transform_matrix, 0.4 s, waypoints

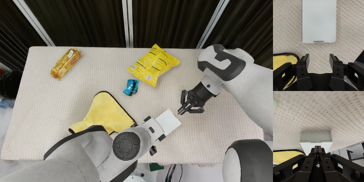R 476 -191 79, -49 53 -70, -75 -67 2, 1. L 350 -42 73, 19 -19 -96, -75 -66 -2, 45. Camera 252 -5 849, 37 2 -93, 8 -100 0
right matrix: 0.455 -0.746 -0.486 0.476 -0.527 -0.665 0.528 -0.191 -0.718 0.016 -0.696 0.079; gripper: 0.001
left matrix: 0.631 -0.751 0.193 0.350 -0.726 -0.660 -0.195 -0.042 0.273 -0.017 -0.962 0.073; gripper: 0.045

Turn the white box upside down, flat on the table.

right matrix: 0.464 -0.749 -0.472 0.476 -0.530 -0.662 0.530 -0.182 -0.710 0.004 -0.704 0.056; gripper: 0.000
left matrix: 0.639 -0.748 0.182 0.362 -0.719 -0.664 -0.205 -0.055 0.274 0.000 -0.962 0.038
